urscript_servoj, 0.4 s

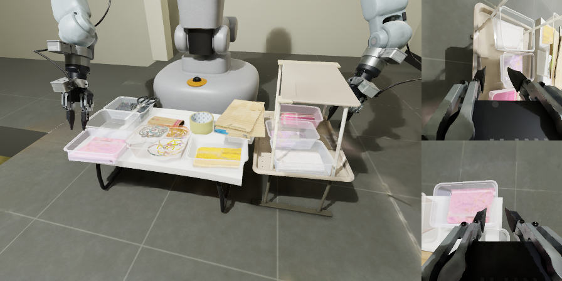R joints 5 38 -62 88 108 -26 36, 593 -255 75, 50 5 -86, 7 -100 -2, 40. L joints 122 15 -25 -71 -117 9 41, 354 559 58, 41 -38 -83, 5 -90 43, 46. Camera 1086 309 450, -79 -20 -58, -24 97 -1
servoj([0.0883, 0.6659, -1.0768, 1.5399, 1.8807, -0.4570, 0.6355]) # right
rq_move(144) # right
servoj([2.1340, 0.2610, -0.4422, -1.2314, -2.0505, 0.1523, 0.7152]) # left
rq_move(127) # left

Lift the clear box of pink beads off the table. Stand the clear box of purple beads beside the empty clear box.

servoj([0.1294, 0.6672, -1.1336, 1.5403, 1.9035, -0.4321, 0.6276]) # right
servoj([2.1662, 0.2585, -0.4653, -1.2626, -2.0588, 0.1279, 0.6858]) # left
rq_move(131) # left
